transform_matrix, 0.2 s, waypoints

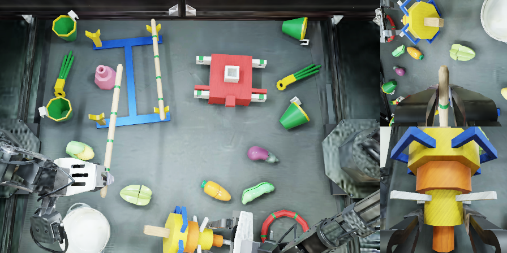R -198 -61 45, 10 72 -69, 99 -15 -1, 48. L -76 147 206, -3 -48 -88, 5 88 -48, 9. Camera -151 -21 908, 26 0 -97, 0 -100 0
right matrix: 0.109 0.989 0.100 -0.198 0.683 -0.148 0.716 -0.061 0.723 -0.010 -0.691 0.045; gripper: 0.048
left matrix: -0.998 0.048 -0.028 -0.076 0.056 0.878 -0.476 0.147 0.001 -0.477 -0.879 0.206; gripper: 0.009

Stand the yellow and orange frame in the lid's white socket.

right matrix: 0.108 0.989 0.100 -0.198 0.684 -0.147 0.714 -0.061 0.721 -0.008 -0.693 0.068; gripper: 0.004
left matrix: -0.998 0.048 -0.028 -0.076 0.056 0.878 -0.476 0.147 0.002 -0.477 -0.879 0.206; gripper: 0.000
